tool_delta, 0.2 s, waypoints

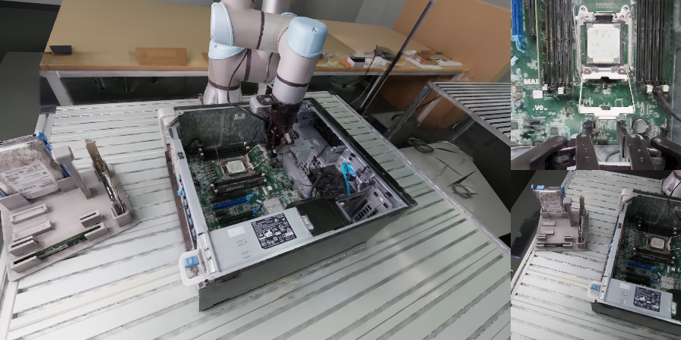R 123 424 479, 0 100 -1, -39 1 92, 30. Camera 500, 13 73 67, 98 -18 0

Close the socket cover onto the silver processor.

R515501498500500500499
